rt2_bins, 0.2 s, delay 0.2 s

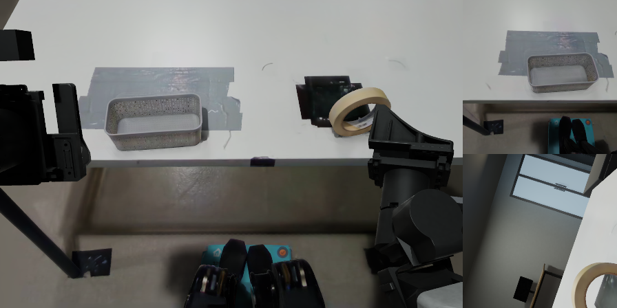R 451 -194 157, 94 -29 16, 7 -31 -95, 53. L 343 246 225, 75 -3 -66, -1 -100 3, 74. Camera 73 21 611, 58 2 -81, 0 -100 -2

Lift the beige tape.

0 131 132 112 122 141 128 69 128 128 128 128 128 128 0
